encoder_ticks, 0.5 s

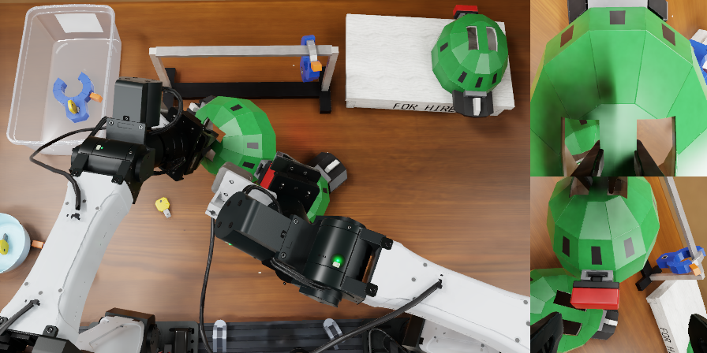R joints 65 80 75 -51 39 -15, 233 16 256, 74 14 -66, 64 -43 63, 78. L joints -9 79 62 -40 24 -69, 329 120 187, 42 -50 -76, 64 -43 63, 18. Camera 30 32 894, 31 -1 -95, -2 -100 0
2790,2961,2900,1469,2496,1878,78,1947,2948,2751,1597,2319,1261,18

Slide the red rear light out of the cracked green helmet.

2788,2980,2894,1472,2539,1868,78,1940,2948,2774,1616,2353,1228,0
